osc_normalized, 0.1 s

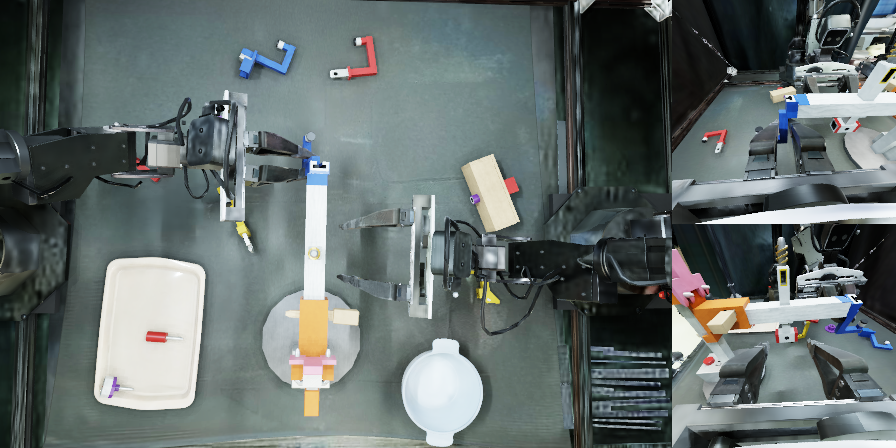R -2 -45 139, 5 99 -16, 100 -5 -2, 57. L 110 5 150, -2 -97 -23, -100 3 -1, 13. Camera -3 -2 699, 7 -5 -100, 0 -100 5

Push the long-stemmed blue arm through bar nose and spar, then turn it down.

[0.000, 0.000, 0.000, 0.000, 0.000, 0.000, -0.68, -0.003, -0.011, 0.000, -0.087, 0.004, 0.002, 1.00]
